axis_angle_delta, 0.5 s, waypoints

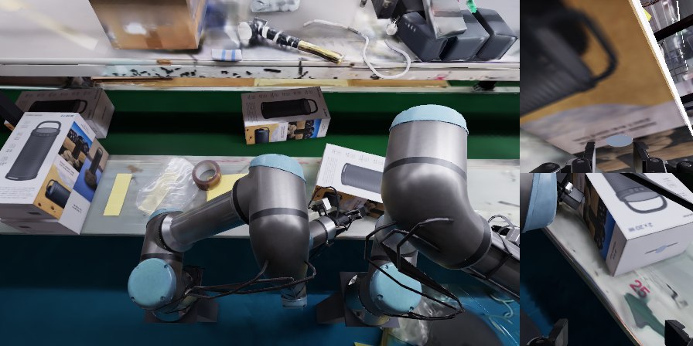R 136 -573 150, 46 34 -82, 74 -66 15, 88. L 278 -315 58, 49 -80 -36, -15 -48 86, 38. Camera -113 29 953, 52 1 -86, 2 -100 0

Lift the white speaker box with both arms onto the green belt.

right position: 0.0 0.0 0.0
left position: -0.9 0.8 0.7; rotation: -0.97 0.23 0.00 0.3; gripper: 3.8
